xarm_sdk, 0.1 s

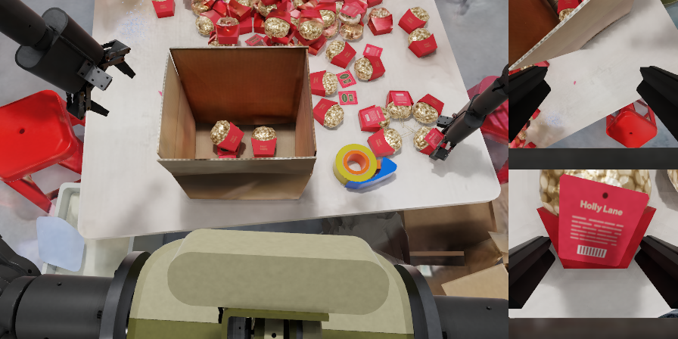R 479 -483 22, 0 0 -100, 87 -49 0, 72. L 389 306 390, 19 -12 -97, -83 51 -23, 76. Camera 22 10 978, 35 4 -94, 5 -100 -2
right.set_servo_cartesian([479.4, -483.0, 22.3, 179.8, 0.0, 60.8])
right.set_gripper_position(790)
left.set_servo_cartesian([389.5, 305.9, 389.7, -166.8, -0.2, -121.6])
left.set_gripper_position(828)

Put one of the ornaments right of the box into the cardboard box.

right.set_servo_cartesian([479.7, -483.0, 22.7, 179.8, 0.0, 60.8])
right.set_gripper_position(617)
left.set_gripper_position(850)
